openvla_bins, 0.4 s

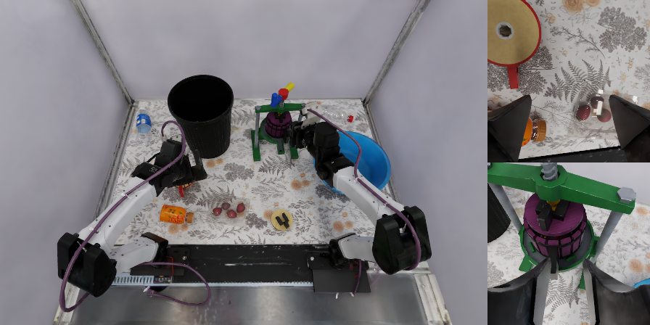R 178 -116 914, -33 -66 68, 94 -30 17, 39. L -181 49 919, 16 -9 98, 95 -24 -18, 88. Camera 961, -1 -51 -86

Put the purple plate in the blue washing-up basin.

127 127 130 128 127 126 116 128 128 128 128 128 128 255
